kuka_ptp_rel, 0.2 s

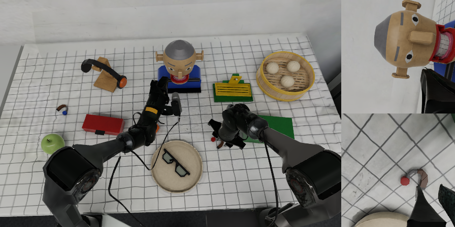R joints 25 99 -57 0 52 67, 275 -177 52, 0 0 -100, -68 -73 0, 28. L joints -39 110 -58 -28 -47 101, 459 27 192, 95 -32 -8, -12 -11 -99, 0. Camera 4 3 857, 44 1 -90, -3 -100 -3

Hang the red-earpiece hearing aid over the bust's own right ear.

R: PTP_REL {A1 -0.14, A2 1.43, A3 1.66, A4 0.00, A5 -3.06, A6 -0.08}
R: GRIP(28.0)
